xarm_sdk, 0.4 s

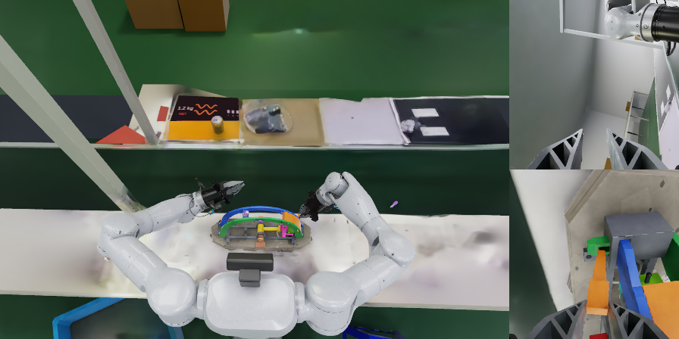R 401 -182 117, -16 54 -83, -98 -1 18, 13. L 455 63 293, 34 -91 26, -9 -30 -95, 17. Camera -124 -32 1317, 53 4 -85, 3 -100 -2
right.set_servo_cartesian([400.9, -182.4, 116.8, 167.8, 31.9, -95.7])
right.set_gripper_position(136)
left.set_servo_cartesian([455.5, 63.5, 293.1, -74.8, -10.7, -162.5])
left.set_gripper_position(172)

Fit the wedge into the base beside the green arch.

right.set_servo_cartesian([398.9, -187.1, 118.0, 170.0, 34.0, -94.9])
right.set_gripper_position(0)
left.set_servo_cartesian([455.5, 63.6, 293.3, -74.8, -10.7, -162.5])
